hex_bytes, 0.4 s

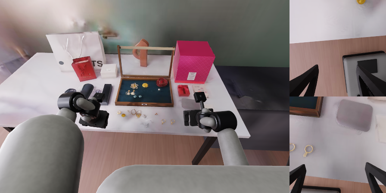R 237 565 416, -5 76 64, 100 -1 9, 89. L -205 554 370, 5 95 31, 99 0 -15, 56. Base. Camera 677, 0 72 70, 100 0 0

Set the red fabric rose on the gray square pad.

8008008008008008000358008008008008008006208E985C7F7
